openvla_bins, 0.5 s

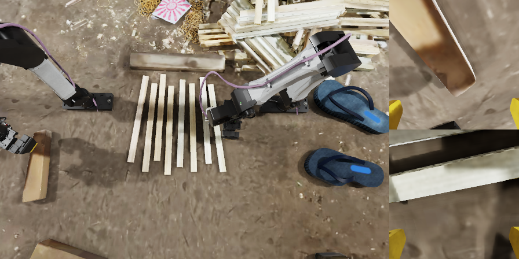R 137 -29 867, -3 23 97, 7 -97 23, 94. L -607 31 756, -2 24 97, -89 -45 9, 94. Camera 873, 1 -22 -97

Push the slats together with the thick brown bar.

128 130 140 128 128 128 255 134 170 132 131 119 74 255
